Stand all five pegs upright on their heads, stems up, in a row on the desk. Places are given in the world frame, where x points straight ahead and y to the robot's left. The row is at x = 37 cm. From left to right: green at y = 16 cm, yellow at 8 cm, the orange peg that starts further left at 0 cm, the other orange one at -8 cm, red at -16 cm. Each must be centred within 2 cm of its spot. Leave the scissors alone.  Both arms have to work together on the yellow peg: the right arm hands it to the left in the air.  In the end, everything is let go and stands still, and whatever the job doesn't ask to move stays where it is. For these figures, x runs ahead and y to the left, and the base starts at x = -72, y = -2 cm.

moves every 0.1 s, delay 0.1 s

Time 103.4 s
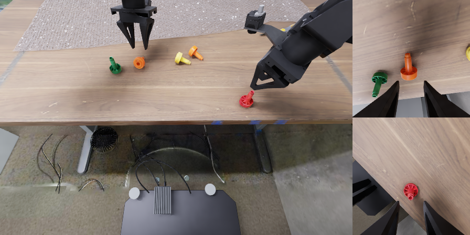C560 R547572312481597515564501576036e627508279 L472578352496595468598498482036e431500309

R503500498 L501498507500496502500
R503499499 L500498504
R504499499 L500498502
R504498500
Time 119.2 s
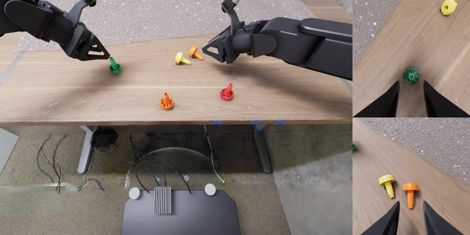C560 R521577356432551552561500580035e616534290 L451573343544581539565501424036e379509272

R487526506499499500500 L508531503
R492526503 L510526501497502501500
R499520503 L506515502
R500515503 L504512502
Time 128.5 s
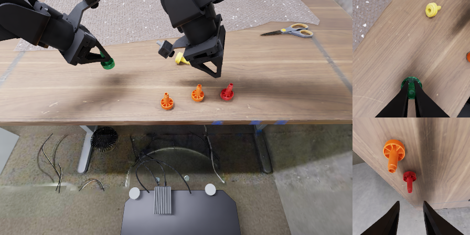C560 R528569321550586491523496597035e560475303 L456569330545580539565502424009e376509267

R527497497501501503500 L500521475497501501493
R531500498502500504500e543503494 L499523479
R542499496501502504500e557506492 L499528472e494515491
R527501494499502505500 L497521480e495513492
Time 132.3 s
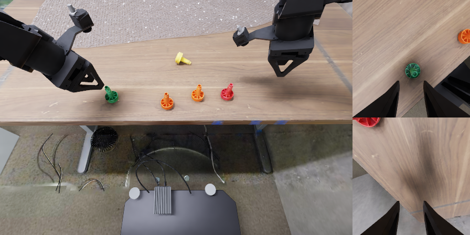C560 R563569322533594496532493595035e606482290 L455572315530592525579491439035e376510265

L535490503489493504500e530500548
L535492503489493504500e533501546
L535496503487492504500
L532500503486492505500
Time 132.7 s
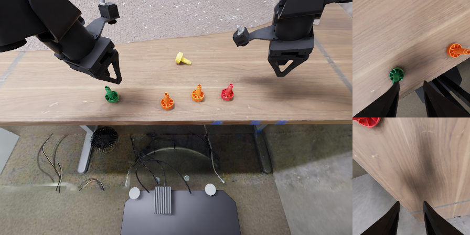C560 R563569322533594496532493595035e606482290 L465571315519598510588487455035e387510282

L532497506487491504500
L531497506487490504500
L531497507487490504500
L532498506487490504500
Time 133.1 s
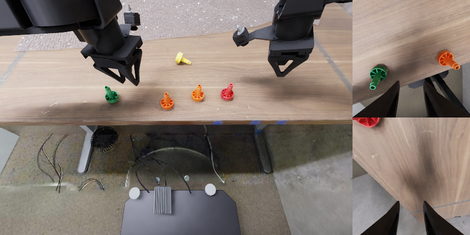C560 R563569322533594496532493595035e606482290 L475573315511599491595486473035e401510296

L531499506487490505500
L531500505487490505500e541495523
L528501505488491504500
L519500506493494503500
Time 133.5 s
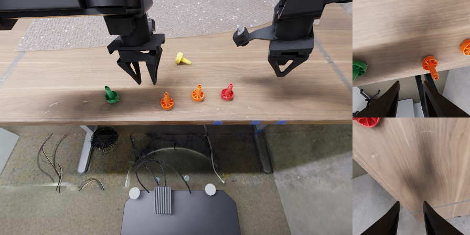C560 R563569322533594496532493595035e606482290 L484574316507596473599490490035e414510304

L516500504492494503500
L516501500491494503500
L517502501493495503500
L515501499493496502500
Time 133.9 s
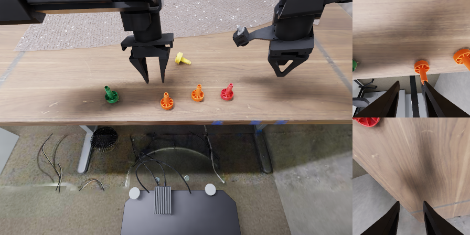C560 R563569322533594496532493595035e606482290 L488574317506593465600494501035e421510308

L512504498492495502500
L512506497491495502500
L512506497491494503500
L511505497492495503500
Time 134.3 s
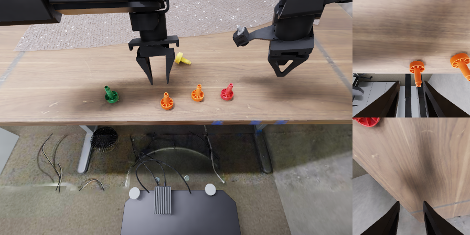C560 R563569322533594496532493595035e606482290 L490576317506589455599498511035e426511309

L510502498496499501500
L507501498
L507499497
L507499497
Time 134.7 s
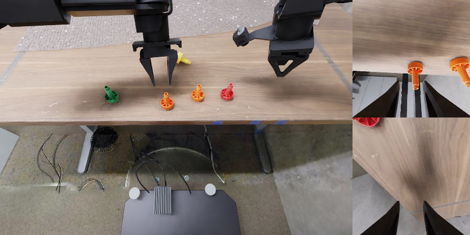C560 R563569322533594496532493595035e606482290 L490577317506588453599500513035e428512310

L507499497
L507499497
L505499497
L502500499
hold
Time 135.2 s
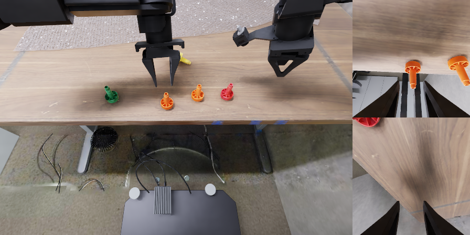C560 R563569322533594496532493595035e606482290 L492577317506588452599500512035e429511311

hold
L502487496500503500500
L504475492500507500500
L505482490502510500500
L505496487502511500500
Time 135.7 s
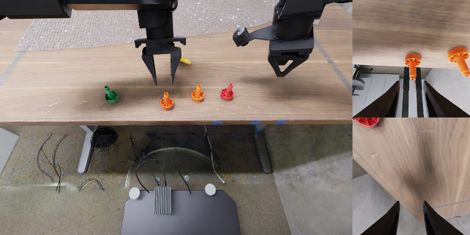C560 R563569322533594496532493595035e606482290 L493571315504588452600499506035e430509311

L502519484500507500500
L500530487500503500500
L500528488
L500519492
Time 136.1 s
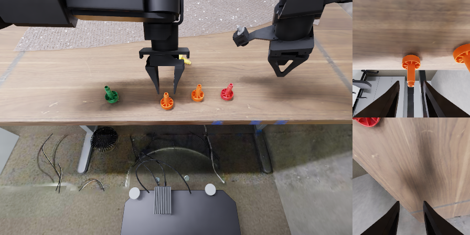C560 R563569322533594496532493595035e606482290 L493581310500587450600501501035e431512311

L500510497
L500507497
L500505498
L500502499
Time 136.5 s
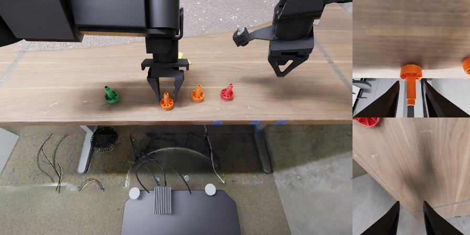C560 R563569322533594496532493595035e606482290 L493584309500587450600500501035e431517312

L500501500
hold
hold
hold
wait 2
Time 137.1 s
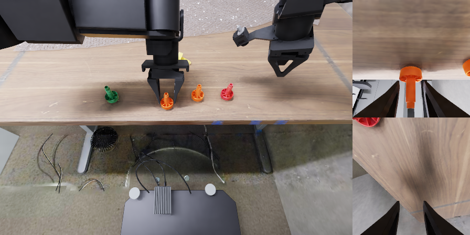C560 R563569322533594496532493595035e606482290 L494584309500587451600500500035e431517312

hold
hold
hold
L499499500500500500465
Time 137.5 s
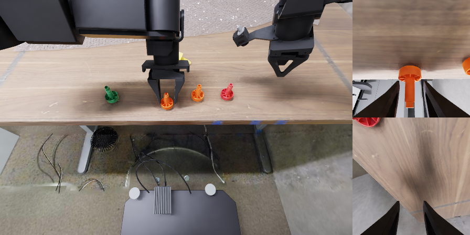C560 R563569322533594496532493595035e606482290 L494584308500587451600500500035e431517312

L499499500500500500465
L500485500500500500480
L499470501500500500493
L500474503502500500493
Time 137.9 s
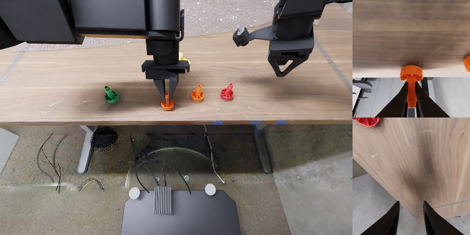C560 R563569322533594496532493595035e606482290 L494581307499586450600500499009e431516311

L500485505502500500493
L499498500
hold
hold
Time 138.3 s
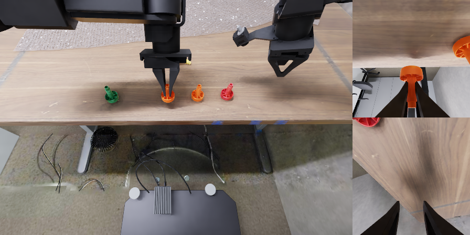C560 R563569322533594496532493595035e606482290 L494577309500588452600499499009e431512311

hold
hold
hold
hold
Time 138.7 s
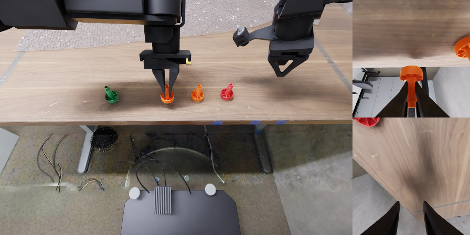C560 R563569322533594496532493595035e606482290 L494577308500587451600500499009e431511311

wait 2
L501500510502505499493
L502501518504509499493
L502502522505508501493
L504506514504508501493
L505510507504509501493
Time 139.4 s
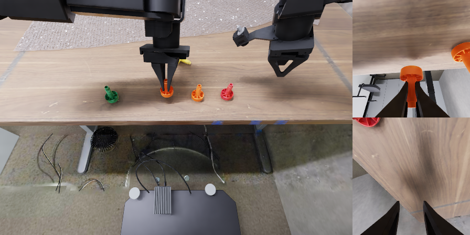C560 R563569322533594496532493595035e606482290 L494578314495589454599499487009e433508311

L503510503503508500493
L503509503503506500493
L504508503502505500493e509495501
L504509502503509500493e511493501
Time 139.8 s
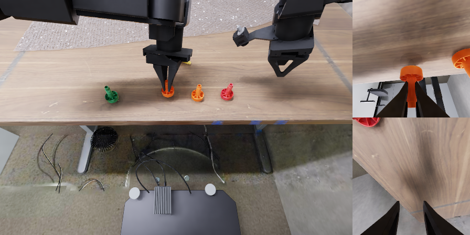C560 R563569322533594496532493595035e606482290 L494582316493590457598498479009e435507312

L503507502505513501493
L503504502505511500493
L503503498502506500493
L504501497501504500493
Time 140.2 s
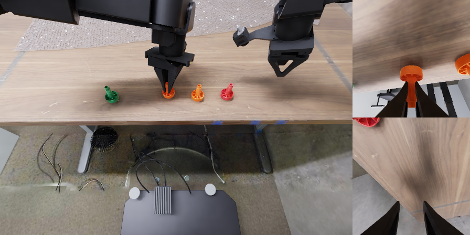C560 R563569322533594496532493595035e606482290 L493584317488592461595499468009e437506312

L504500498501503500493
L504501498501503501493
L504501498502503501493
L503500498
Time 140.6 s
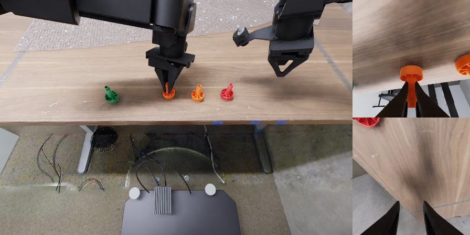C560 R563569322533594496532493595035e606482290 L494584316487592462594500466009e437506312

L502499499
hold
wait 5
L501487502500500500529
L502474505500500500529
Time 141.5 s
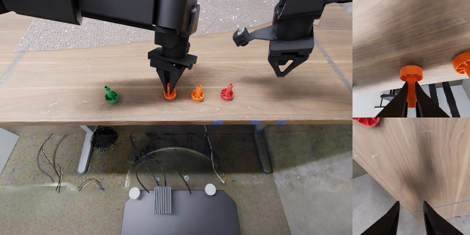C560 R563569322533594496532493595035e606482290 L494583316486592463594500465014e438504312

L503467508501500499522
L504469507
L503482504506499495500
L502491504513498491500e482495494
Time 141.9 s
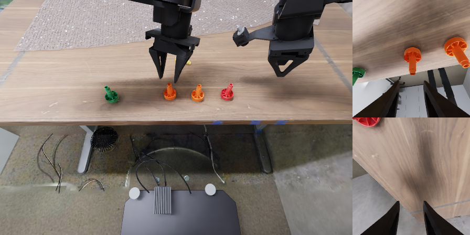C560 R563569322533594496532493595035e606483290 L496572320487594469594501465036e437497310

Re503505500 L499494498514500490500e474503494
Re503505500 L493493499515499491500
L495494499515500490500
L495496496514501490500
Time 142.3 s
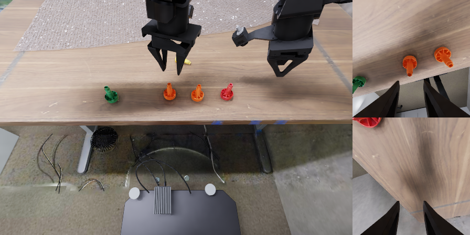C560 R563569322533594496531493595035e606483291 L497568321502600497593497464036e428498308

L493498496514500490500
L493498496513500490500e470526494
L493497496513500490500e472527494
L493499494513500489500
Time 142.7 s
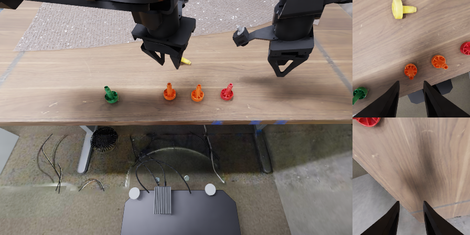C560 R563569322533594496532493595035e606484291 L496565322515596521592494462036e420504306

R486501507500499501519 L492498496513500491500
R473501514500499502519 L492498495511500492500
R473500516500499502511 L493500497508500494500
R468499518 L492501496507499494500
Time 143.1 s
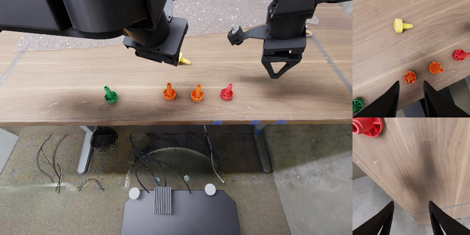C560 R556569325531595496531494595053e601485294 L495562322525589538591491460036e414510304

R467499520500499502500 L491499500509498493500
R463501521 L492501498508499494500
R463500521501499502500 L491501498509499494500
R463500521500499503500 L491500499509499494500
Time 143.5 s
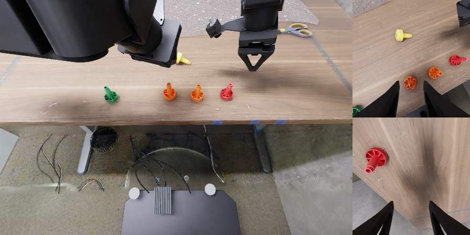C560 R545570331529596497530494595053e593486300 L495560323532580551590490458036e410514303

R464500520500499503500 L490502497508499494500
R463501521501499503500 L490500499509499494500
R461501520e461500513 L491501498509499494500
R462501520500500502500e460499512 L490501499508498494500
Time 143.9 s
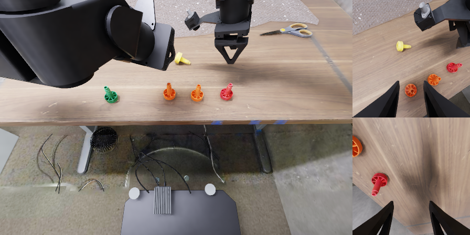C560 R532570337524597496529497596053e582487305 L494557323539567563589489456036e407520301

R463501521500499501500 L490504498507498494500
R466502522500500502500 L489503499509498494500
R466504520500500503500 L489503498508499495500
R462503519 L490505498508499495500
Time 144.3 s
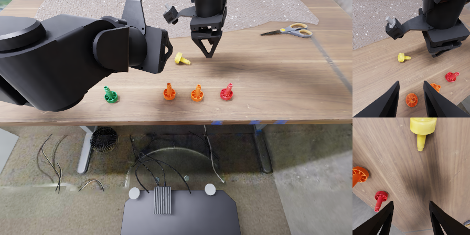C560 R520571344522597496527498596053e569489309 L493555324545552573588487454036e403526298

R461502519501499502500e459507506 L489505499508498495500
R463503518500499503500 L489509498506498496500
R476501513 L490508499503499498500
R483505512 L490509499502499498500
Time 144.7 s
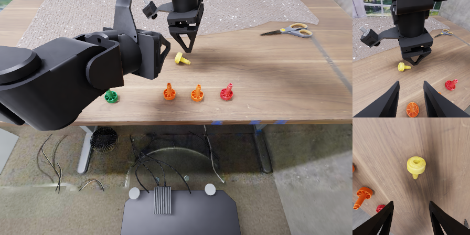C560 R508572350519598496526499597053e558493311 L492554324549538578587487452036e400531295

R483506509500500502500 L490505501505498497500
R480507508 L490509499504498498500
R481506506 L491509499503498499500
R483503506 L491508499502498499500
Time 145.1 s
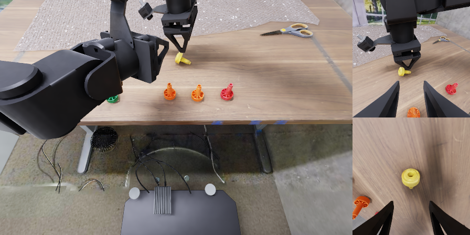C560 R505575353518598496526499597053e554496312 L491552324550528582586488451036e398534293

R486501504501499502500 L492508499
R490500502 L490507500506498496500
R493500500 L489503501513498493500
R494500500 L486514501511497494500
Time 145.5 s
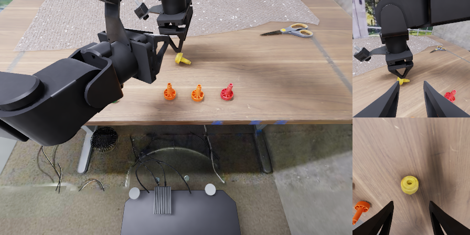C560 R503575354517598496526499597053e552497312 L491549323553511584585487448036e396539290

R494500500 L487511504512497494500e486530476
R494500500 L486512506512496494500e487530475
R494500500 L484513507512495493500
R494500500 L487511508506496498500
